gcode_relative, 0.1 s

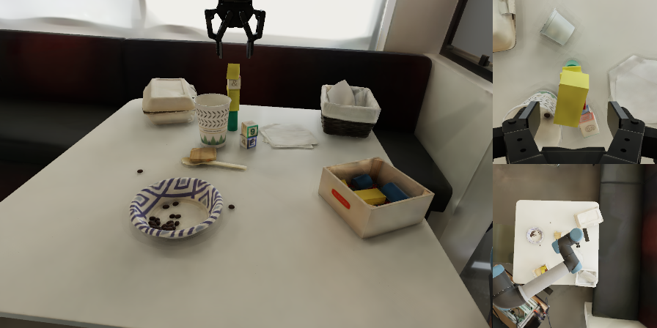R 651 -232 207, 0 0 -100, -74 -67 0, 58. Camera 226 386 355, 45 -72 -52, -84 -54 3

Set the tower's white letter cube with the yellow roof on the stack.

G91 G1 X0.0 Y0.0 Z-4.1
